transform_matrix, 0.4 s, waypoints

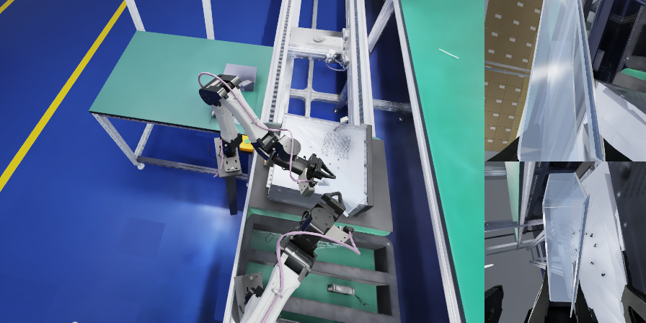R 263 -74 301, 71 58 -39, -32 -23 -92, 85. L 302 18 267, 83 -53 -17, -32 -20 -93, 31. Camera -42 -271 1035, 8 46 -88, 99 -17 0
right matrix: 0.623 -0.321 0.714 0.263 -0.782 -0.230 0.579 -0.074 -0.022 -0.919 -0.394 0.301; gripper: 0.085
left matrix: -0.458 -0.318 0.830 0.302 -0.822 -0.203 -0.531 0.018 0.338 -0.926 -0.168 0.267; gripper: 0.031

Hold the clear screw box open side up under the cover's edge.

right matrix: 0.625 -0.314 0.715 0.305 -0.780 -0.206 0.591 -0.048 -0.038 -0.927 -0.373 0.277; gripper: 0.063
left matrix: -0.459 -0.324 0.827 0.302 -0.822 -0.197 -0.534 0.018 0.336 -0.925 -0.176 0.265; gripper: 0.000
